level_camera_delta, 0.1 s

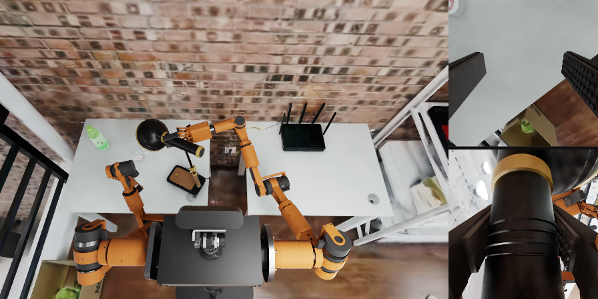R -223 993 563, -96 9 -27, 12 99 -10, 43. L -415 1264 479, 0 97 24, 72 16 -68, 71. Camera 1449, 2 88 47, 100 -2 0

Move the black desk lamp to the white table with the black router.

R507499503501500502457 L500500500500500500500
